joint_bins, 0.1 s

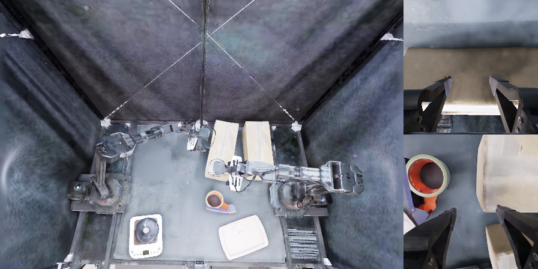R joints -11 -11 27 -2 58 -2, 66 -129 168, 7 25 -96, 99 -12 4, 53. L joints 40 26 2 -48 44 81, 255 -20 100, -15 -65 -75, 98 -21 -1, 58. Camera -176 11 1143, 43 -1 -90, 2 -100 2

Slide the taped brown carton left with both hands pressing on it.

117 125 130 132 128 117 253 128 128 128 128 128 128 254
